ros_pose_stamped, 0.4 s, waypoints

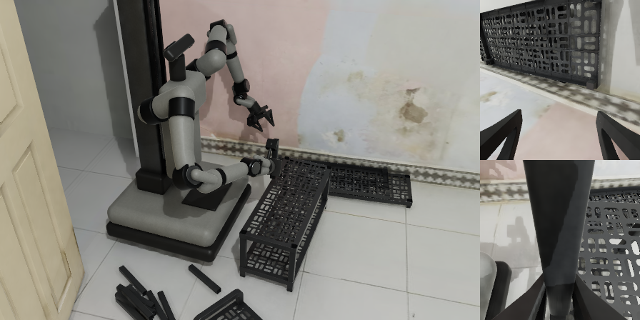R 328 126 309, 3 86 -51, 100 -1 3, 21. L 202 459 284, 58 3 -81, -81 -3 -58, 66. Camera 732 -1462 1451, -27 78 -56, 94 33 0
right_pose: {position: {x: 0.3283, y: 0.1260, z: 0.3086}, orientation: {x: -0.615, y: -0.615, z: -0.360, w: 0.339}}
right_gripper: {position: 0.0214}
left_pose: {position: {x: 0.2024, y: 0.4587, z: 0.2841}, orientation: {x: -0.685, y: 0.662, z: -0.211, w: 0.222}}
left_gripper: {position: 0.0662}

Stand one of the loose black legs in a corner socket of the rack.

right_pose: {position: {x: 0.3372, y: 0.2673, z: 0.3110}, orientation: {x: -0.603, y: -0.553, z: -0.403, w: 0.411}}
right_gripper: {position: 0.0081}
left_pose: {position: {x: 0.2025, y: 0.4587, z: 0.2844}, orientation: {x: -0.685, y: 0.662, z: -0.210, w: 0.221}}
left_gripper: {position: 0.0658}
